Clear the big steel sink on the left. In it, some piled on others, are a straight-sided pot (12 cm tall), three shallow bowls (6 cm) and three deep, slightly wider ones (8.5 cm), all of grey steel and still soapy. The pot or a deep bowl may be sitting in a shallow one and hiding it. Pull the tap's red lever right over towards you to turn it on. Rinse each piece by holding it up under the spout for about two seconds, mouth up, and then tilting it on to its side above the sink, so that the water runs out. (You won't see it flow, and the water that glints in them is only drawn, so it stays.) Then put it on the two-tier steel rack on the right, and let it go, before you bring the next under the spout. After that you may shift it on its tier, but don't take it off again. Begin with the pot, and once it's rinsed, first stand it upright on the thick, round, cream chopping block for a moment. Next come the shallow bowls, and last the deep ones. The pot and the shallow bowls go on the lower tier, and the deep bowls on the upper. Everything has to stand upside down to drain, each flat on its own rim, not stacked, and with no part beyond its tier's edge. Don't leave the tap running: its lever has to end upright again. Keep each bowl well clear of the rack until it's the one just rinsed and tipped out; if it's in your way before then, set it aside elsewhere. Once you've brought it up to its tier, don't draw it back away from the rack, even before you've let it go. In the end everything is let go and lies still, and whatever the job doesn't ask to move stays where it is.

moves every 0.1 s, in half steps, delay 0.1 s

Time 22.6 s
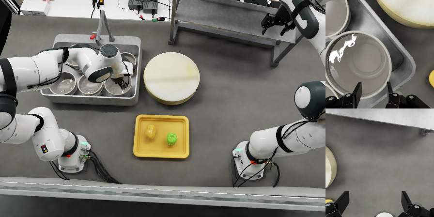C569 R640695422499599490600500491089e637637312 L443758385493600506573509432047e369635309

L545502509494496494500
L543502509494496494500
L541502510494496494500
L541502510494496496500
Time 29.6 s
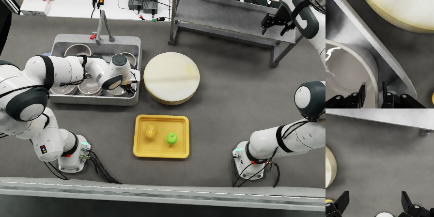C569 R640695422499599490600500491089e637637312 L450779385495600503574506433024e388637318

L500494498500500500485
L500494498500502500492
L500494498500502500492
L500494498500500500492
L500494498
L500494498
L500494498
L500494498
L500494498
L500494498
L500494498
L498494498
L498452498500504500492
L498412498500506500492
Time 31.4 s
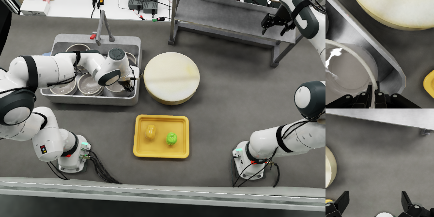C569 R640695422499599490600500491089e637637312 L450766384497600501566503425009e379635314

L474394530506554504492
L464408538506552504492
L447424555508548503492
L434432564508542505492
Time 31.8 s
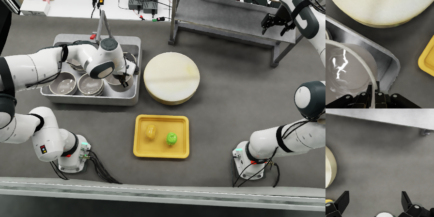C569 R640695422499599490600500491089e637637312 L448751385500600501544501410009e367635309

L440448560508530505492
L432456564508524505492
L426464569508520505492
L418468573508518505492
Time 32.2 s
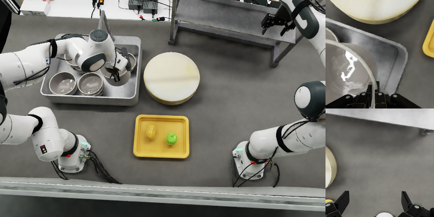C569 R640695422499599490600500491089e637637312 L440746391501600501529501404009e361635308

L428470567508514507492
L434470562508512507492
L443470556508510507492
L449472553508510507492
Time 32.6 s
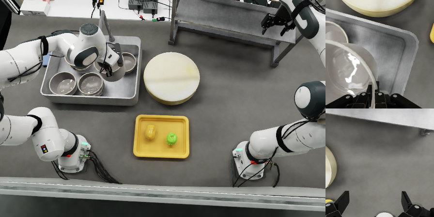C569 R640695422499599490600500491089e637637312 L431744397501600501522501403009e359636308

L453472551508508507492
L457474547508506507492
L461474543508506507492
L464474540508506507492
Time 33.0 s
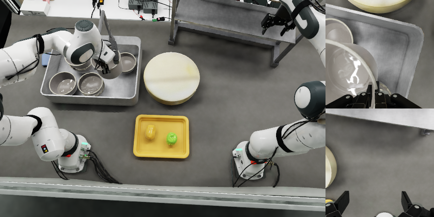C569 R640695422499599490600500491089e637637312 L427744401501600501519501402009e358636308

L466474538508504507492
L466474538508504507492
L464474538508504507492
L468474536508504507492
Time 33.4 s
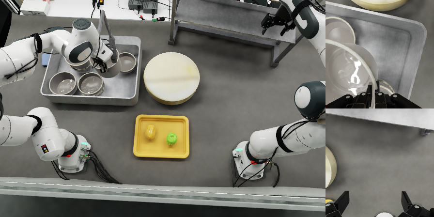C569 R640695422499599490600500491089e637637312 L424744402502600501518501402009e357636308

L472476534508504507492
L478476529508502507492
L480476527508502507492
L480476527508502507492
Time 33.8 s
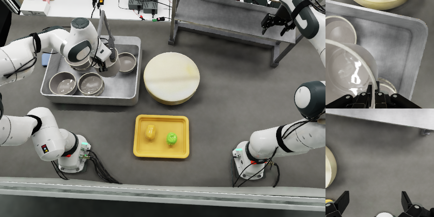C569 R640695422499599490600500491089e637637312 L423743403502600501517501401009e357636308

L480476527508502507492
L480476527508502507492
L480476527508502507492
L480476527508502507492
L483478523506500506492
L491484515
L498492506
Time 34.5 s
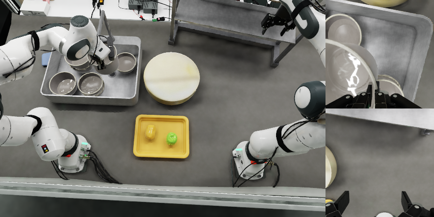C569 R640695422499599490600500491089e637637312 L421741406499600504516504401009e357636308

hold
hold
hold
hold
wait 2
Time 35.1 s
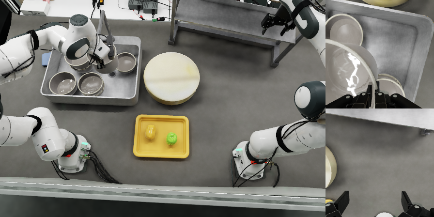C569 R640695422499599490600500491089e637637312 L421740407499600505516505401009e357636308

hold
hold
hold
hold
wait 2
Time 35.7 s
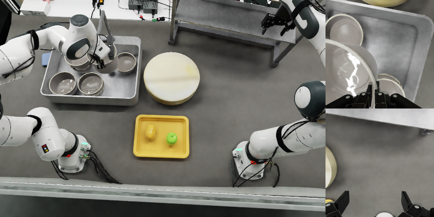C569 R640695422499599490600500491089e637637312 L421740407499600505516505401009e357636308

hold
L514502475502502504492
L531500450504504508492
L545500425507506510492
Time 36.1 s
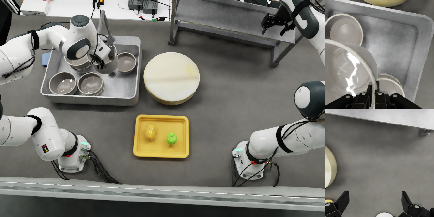C569 R640695422499599490600500491089e637637312 L421740406497600505516506401009e357636307

L540500429504506508492
L539498423507506510492
L535496422511508513492
L535496422513508517492
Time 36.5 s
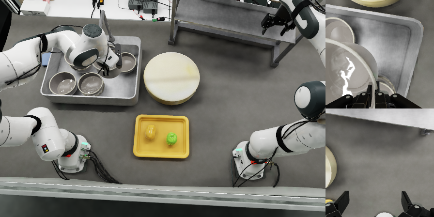C569 R640695422499599490600500491089e637637312 L428740397490599509513510401009e358636305

L537496422518512525492
L537498426520514533492
L529498444522516539492
L520500461525516541493
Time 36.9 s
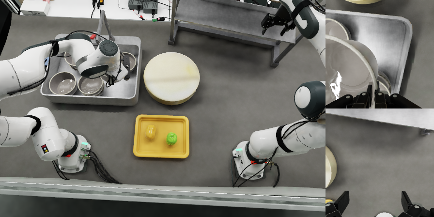C569 R640695422499599490600500491089e637637312 L434739386476595520506522403008e360635302

L513506481525514543493
L510508493525514545493
L508508502525512547493
L510504505525512549493
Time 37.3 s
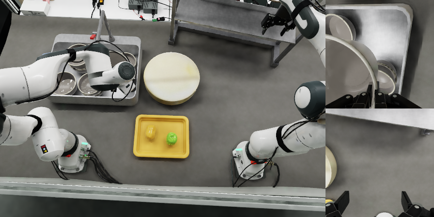C569 R640695422499599490600500491089e637637312 L434738382459584536493536407008e366635302

L511498509525512549493
L511494513525514549493
L507488518525514549493
L505486520525512549493
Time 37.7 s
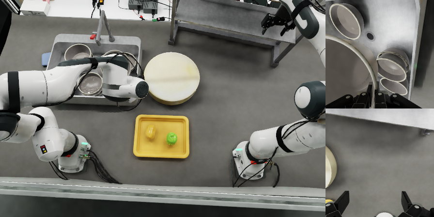C569 R640695422499599490600500491089e637637312 L434737383444566550477546414008e376634305

L499482522525512549493
L497480524525512551493
L494476526525512551493
L492474529525512551493
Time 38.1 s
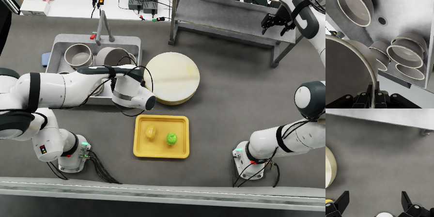C569 R640695422499599490600500491089e637637312 L434733387435543562460550423008e386635308

L490470531527512550493
L486466535527510550493
L484464535527510550493
L482464537527510550493
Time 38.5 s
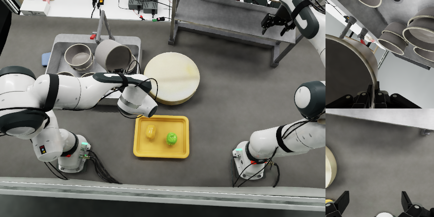C569 R640695422499599490600500491089e637637312 L432727392432518571444550434008e395637310

L478464535527512552493
L476464536527512552493
L475480524516508539493
L479492511508502526493
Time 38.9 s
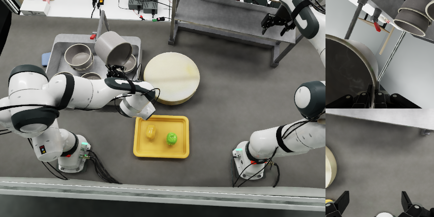C569 R640695422499599490600500491089e637637312 L431720398436492576429545445008e401640313

L482500501503500516493
L484496499501498512493
L484496497501498510493
L484498497501498510493
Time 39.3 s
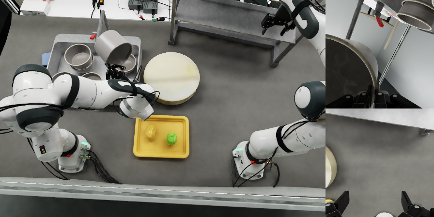C569 R640695422499599490600500491089e637637312 L431720400437487577426542447008e403641314

L484500497500498508493
L486500497498498508493
L486500497498498508493
L486500497498498508493
L486500497498498508493
L486500497498498508493
L486500497498498508493
L490500497498500508493
L494500496498500506493
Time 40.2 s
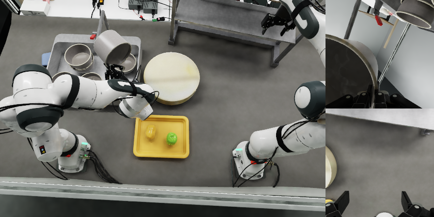C569 R640695422499599490600500491089e637637312 L429720399437485576426541447008e403641314

hold
hold
hold
hold
hold
